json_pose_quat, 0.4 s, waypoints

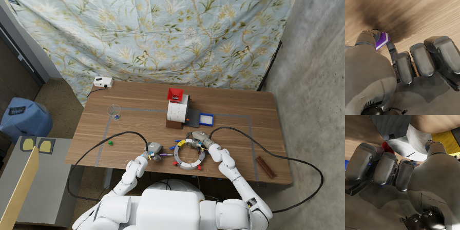R 513 -77 35, -2 50 -86, -100 -6 -1, 21, tips -34 -157 232, -32 -188 233, -9 -152 134, 12 -153 130, 32 -157 124. L 411 93 20, 4 -18 -98, 100 2 4, 15, tips -50 156 225, -51 181 226, -23 155 127, -2 156 126, 18 164 119. Camera -106 5 1329, 54 2 -84, 6 -100 1
{"right": {"position": [0.513, -0.077, 0.035], "rotation": [0.183, -0.705, 0.659, 0.186], "gripper": 0.021, "thumb": [-0.034, -0.157, 0.232], "index": [-0.032, -0.188, 0.233], "middle": [-0.009, -0.152, 0.134], "ring": [0.012, -0.153, 0.130], "little": [0.032, -0.157, 0.124]}, "left": {"position": [0.411, 0.093, 0.020], "rotation": [0.080, 0.699, 0.709, -0.049], "gripper": 0.015, "thumb": [-0.050, 0.156, 0.225], "index": [-0.051, 0.181, 0.226], "middle": [-0.023, 0.155, 0.127], "ring": [-0.002, 0.156, 0.126], "little": [0.018, 0.164, 0.119]}}

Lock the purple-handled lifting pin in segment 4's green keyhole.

{"right": {"gripper": 0.000, "thumb": [-0.034, -0.156, 0.233]}, "left": {"position": [0.409, 0.089, 0.020], "rotation": [0.081, 0.699, 0.709, -0.051], "gripper": 0.000, "thumb": [-0.051, 0.156, 0.225], "middle": [-0.023, 0.155, 0.128]}}
